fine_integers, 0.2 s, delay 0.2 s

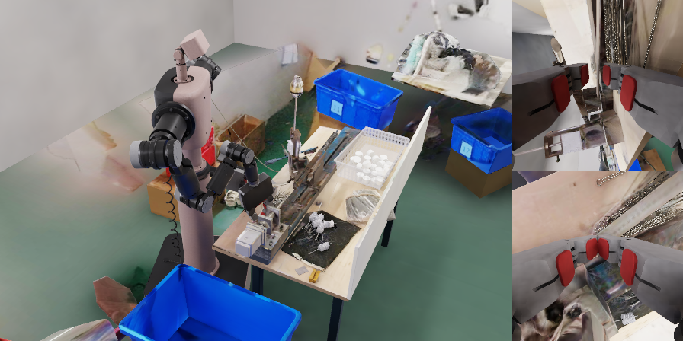R 330 -95 24, 12 24 -96, 72 64 25, 9. L 368 97 57, 97 -21 -11, -6 21 -98, 33. Camera 457 -1623 1346, -8 82 -56, 99 10 0
32980,-9466,2354,12538,28298,4217,948,36821,9715,5745,-9995,15269,-11712,3283

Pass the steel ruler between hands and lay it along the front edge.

32954,-9489,2348,12539,28303,4206,898,36812,9731,5723,-9997,15272,-11706,2959
